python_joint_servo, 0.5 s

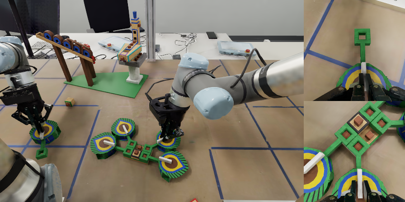R joints 107 -85 132 -135 -76 258, 323 -69 58, -10 23 -97, 88 48 2, 15. L joints -65 -91 -125 -77 93 184, 332 393 86, -38 -14 -91, -35 94 0, 6. Camera -67 -31 587, 74 2 -67, 2 -100 -1
right.servo_j([1.861, -1.488, 2.309, -2.362, -1.319, 4.500])
right.gripper.move(0.015)
left.servo_j([-1.141, -1.594, -2.185, -1.342, 1.622, 3.208])
left.gripper.move(0.006)

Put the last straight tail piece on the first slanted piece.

right.servo_j([1.853, -1.524, 2.293, -2.308, -1.319, 4.492])
right.gripper.move(0.021)
left.gripper.move(0.000)
